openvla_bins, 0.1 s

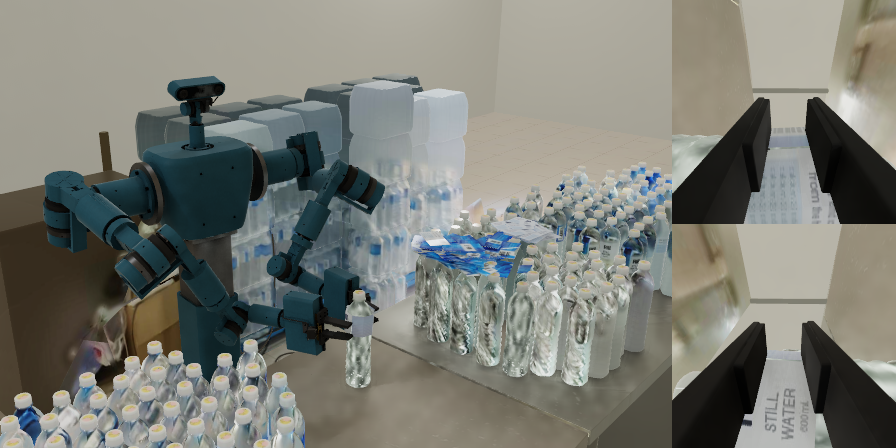R 23 248 1715, 87 10 -48, 6 95 30, 22. L 87 217 1783, 65 26 -71, 1 -94 -34, 22. Base. Camera 984, 0 -94 -34

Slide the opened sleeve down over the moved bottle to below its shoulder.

128 129 128 127 128 128 77 128 129 128 128 128 128 79 128 128 128
